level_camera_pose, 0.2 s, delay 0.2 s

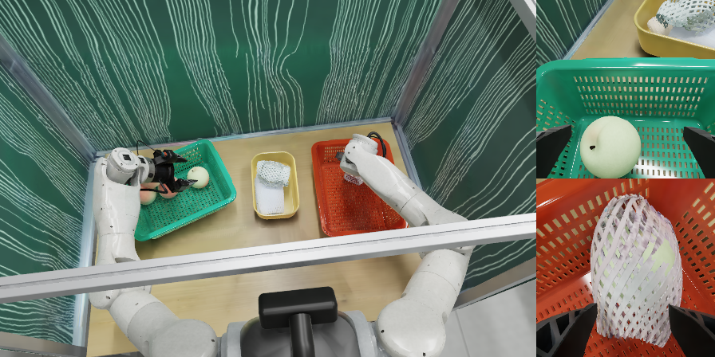R 271 1142 629, 19 91 36, 89 0 -46, 50. L -281 1076 590, 58 73 36, 47 6 -88, 78. Camera 1231, -2 89 46, 100 2 0
R568785407519591536589500454050 L430769398558573536547506412078

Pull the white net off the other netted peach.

R569792407518591536589501455051 L430769398558573536547506412080
